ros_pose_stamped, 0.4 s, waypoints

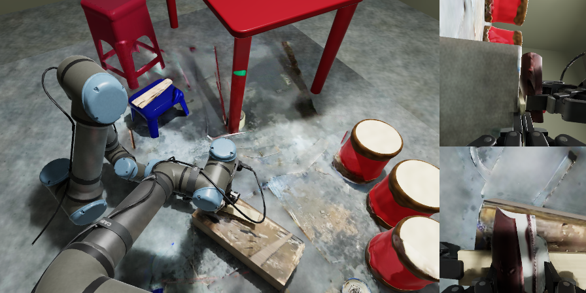R 467 -35 122, -2 -2 -100, 57 -82 0, 51. L 416 27 97, 57 -81 16, 1 20 98, 5. Camera 260 -400 1034, 29 51 -81, 87 -49 0
right_pose: {position: {x: 0.4666, y: -0.0345, z: 0.1216}, orientation: {x: 0.954, y: 0.300, z: -0.012, w: 0.005}}
right_gripper: {position: 0.0509}
left_pose: {position: {x: 0.4156, y: 0.0272, z: 0.0973}, orientation: {x: 0.607, y: 0.233, z: 0.185, w: 0.737}}
left_gripper: {position: 0.0050}

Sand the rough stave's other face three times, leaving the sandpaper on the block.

right_pose: {position: {x: 0.4787, y: -0.0541, z: 0.1237}, orientation: {x: 0.954, y: 0.301, z: -0.012, w: 0.005}}
right_gripper: {position: 0.0120}
left_pose: {position: {x: 0.4156, y: 0.0269, z: 0.0971}, orientation: {x: 0.606, y: 0.235, z: 0.183, w: 0.737}}
left_gripper: {position: 0.0004}
